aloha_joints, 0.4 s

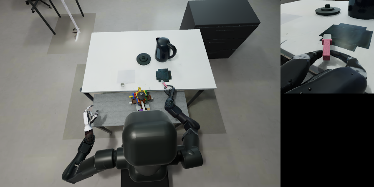R joints -33 -28 44 10 54 11 -66, 572 -212 26, 81 51 -29, 52 -85 -4, 12, tips 0 103 165, -2 139 179, -10 98 117, -31 99 119, -48 100 120. L joints 15 53 -15 -16 -20 -22 42, 331 374 161, 71 -71 1, 64 65 41, 44, tips -7 107 159, -6 174 167, 8 110 110, 33 113 109, 41 114 111. Camera 40 24 1092, 40 1 -92, -2 -100 -2
[0.268, 0.920, -0.257, -0.286, -0.350, -0.383, 0.726, 0.50, -0.007, 0.107, 0.159, -0.006, 0.174, 0.167, 0.008, 0.110, 0.110, 0.033, 0.113, 0.109, 0.041, 0.114, 0.111, -0.571, -0.489, 0.760, 0.171, 0.942, 0.193, -1.150, 0.13, 0.000, 0.103, 0.165, -0.002, 0.139, 0.179, -0.010, 0.098, 0.117, -0.031, 0.099, 0.119, -0.048, 0.100, 0.120]

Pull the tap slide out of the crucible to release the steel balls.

[0.275, 0.913, -0.240, -0.293, -0.350, -0.370, 0.714, 0.57, -0.007, 0.108, 0.159, -0.006, 0.174, 0.167, 0.008, 0.110, 0.110, 0.033, 0.113, 0.109, 0.041, 0.114, 0.111, -0.567, -0.485, 0.760, 0.173, 0.939, 0.193, -1.149, 0.00, 0.000, 0.102, 0.165, -0.002, 0.140, 0.179, -0.010, 0.098, 0.117, -0.031, 0.099, 0.119, -0.048, 0.100, 0.120]
